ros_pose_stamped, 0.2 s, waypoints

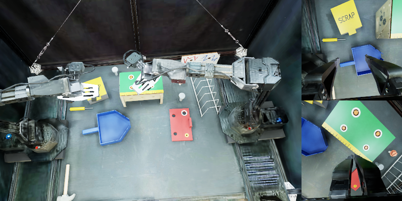R 147 -23 209, 25 21 -95, 66 -75 2, 0. L 111 232 209, 32 0 -95, -2 -100 -1, 58. Camera -287 -20 983, 42 -2 -91, -9 -100 -2
right_pose: {position: {x: 0.1471, y: -0.0232, z: 0.2090}, orientation: {x: -0.921, y: -0.352, z: -0.157, w: 0.052}}
right_gripper: {position: 0.0000}
left_pose: {position: {x: 0.1107, y: 0.2323, z: 0.2093}, orientation: {x: -0.987, y: 0.009, z: -0.161, w: 0.001}}
left_gripper: {position: 0.0583}

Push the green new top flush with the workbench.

right_pose: {position: {x: 0.1703, y: -0.0488, z: 0.2047}, orientation: {x: -0.851, y: -0.498, z: -0.142, w: 0.084}}
left_pose: {position: {x: 0.1110, y: 0.2330, z: 0.2092}, orientation: {x: -0.987, y: 0.013, z: -0.162, w: 0.006}}
left_gripper: {position: 0.0590}
